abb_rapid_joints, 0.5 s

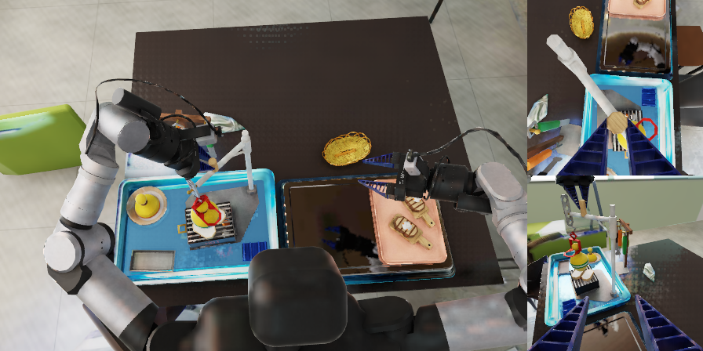R joints -46 -108 55 -95 -8 -63 -15, 389 -249 416, 34 91 -24, 94 -35 1, 54. L joints -90 68 -44 -77 117 94 134, 429 137 438, 4 -58 -81, -100 -8 0, 20. Camera 6 25 1356, 38 -2 -92, -7 -100 -1
T_ROB_R: MoveAbsJ [-46.3,-107.9,54.6,-95.4,-8.0,-62.5,-14.9], vmax, fine, tool0;
T_ROB_R: g_MoveTo 54.5;
T_ROB_L: MoveAbsJ [-90.5,68.4,-43.5,-76.7,117.4,94.0,134.0], vmax, fine, tool0;
T_ROB_L: g_MoveTo 20.3;

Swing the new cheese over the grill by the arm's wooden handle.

T_ROB_R: g_MoveTo 54.6;
T_ROB_L: MoveAbsJ [-90.4,68.6,-43.5,-76.7,117.4,93.8,134.1], vmax, fine, tool0;
T_ROB_L: g_MoveTo 13.8;
